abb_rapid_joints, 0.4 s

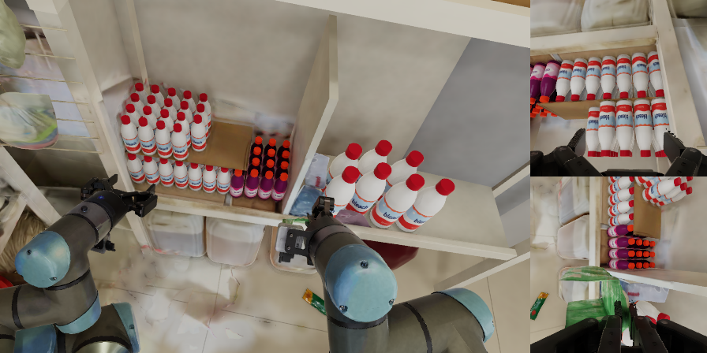R joints 120 -116 112 -124 -103 106, 348 -99 845, 62 11 -77, 76 13 63, 9. L joints -61 -33 -151 -31 66 17, 373 310 728, 84 1 -54, -1 100 0, 87. Camera 18 2 1469, 54 2 -84, 25 -96 13
T_ROB_R: MoveAbsJ [119.6,-116.0,112.5,-123.9,-102.7,106.4], vmax, fine, tool0;
T_ROB_R: g_MoveTo 9.5;
T_ROB_L: MoveAbsJ [-61.0,-33.5,-151.4,-31.5,66.0,16.9], vmax, fine, tool0;
T_ROB_L: g_MoveTo 87.3;

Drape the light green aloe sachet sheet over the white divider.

T_ROB_R: MoveAbsJ [123.2,-117.0,102.2,-125.7,-108.8,105.5], vmax, fine, tool0;
T_ROB_R: g_MoveTo 0.0;
